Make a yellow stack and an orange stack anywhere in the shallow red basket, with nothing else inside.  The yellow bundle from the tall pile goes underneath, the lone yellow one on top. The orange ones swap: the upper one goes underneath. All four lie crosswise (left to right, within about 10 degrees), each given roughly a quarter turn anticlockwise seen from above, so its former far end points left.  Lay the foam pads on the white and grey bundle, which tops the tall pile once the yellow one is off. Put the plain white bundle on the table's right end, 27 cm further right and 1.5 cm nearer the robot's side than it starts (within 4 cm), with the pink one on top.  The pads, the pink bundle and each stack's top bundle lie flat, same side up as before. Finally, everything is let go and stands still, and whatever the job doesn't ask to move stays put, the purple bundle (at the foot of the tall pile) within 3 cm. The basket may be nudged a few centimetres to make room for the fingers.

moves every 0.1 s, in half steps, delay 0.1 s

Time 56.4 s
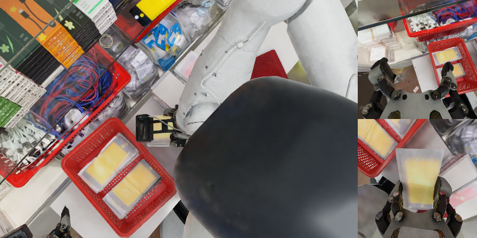C579 R492748286469595496489501599081e538625328 L416720230458556571585498552121e510710153

R443500426500462500490
R442498427500462503490
R440498429500462503490
R440500426500462500490
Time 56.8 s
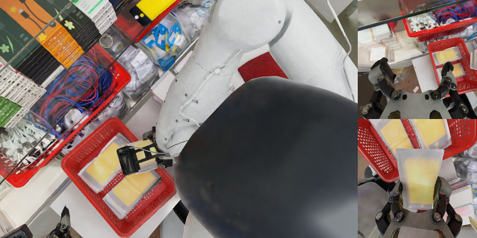C579 R482748272471595488465501594081e528625318 L416720230458556571585498552121e510710153

R439500427502462501490
R440502426502462501490
R442504427502462501490e467540465
R440516429500464503490e467558474
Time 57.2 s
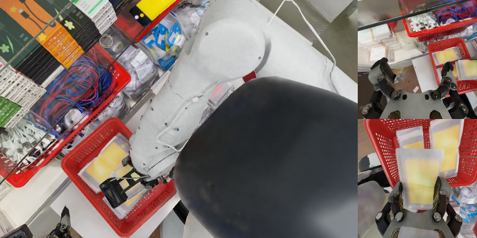C579 R469748255477595481436500577081e519630306 L416720230458556571585498552121e510710153

R444528427497468500490
R464552450498482499490
R479570476e483586493
R494570495e494586513
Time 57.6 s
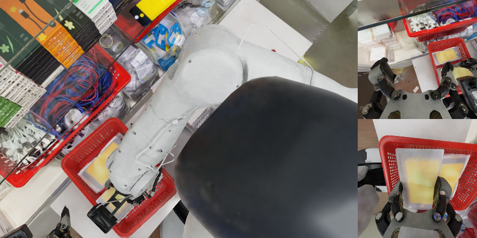C579 R461758245479595478425499566081e514641301 L416720230458556571585498552121e510710153

R500560494
R500544497
R498532499
R498514499500500500517e507532514
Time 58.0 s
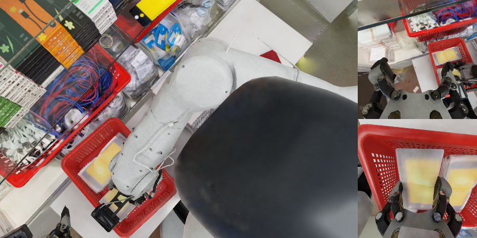C579 R462767245480595477426501567081e513652302 L416720230458556571585498552121e510710153

R499504502502500501517e507524517
R498500499499502502514
hold
hold
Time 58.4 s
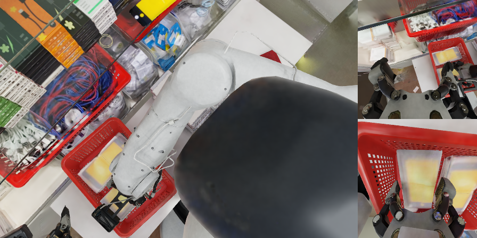C579 R461768245479595477426500567096e514655303 L416720230458556571585498552121e510710153

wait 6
R500480500
R500460500
R498432506
R501414508e518462540
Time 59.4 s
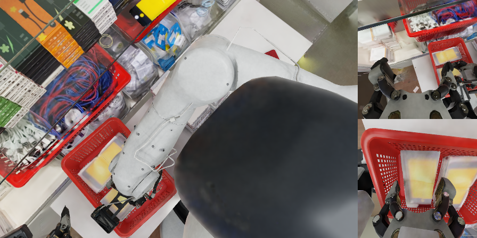C579 R462762244480595477426501567096e515652305 L416720230458556571585498552121e510710153

R515420532500516500500e532466560
R529436549497532500500
R544464568500536500500
R550482573502536501500
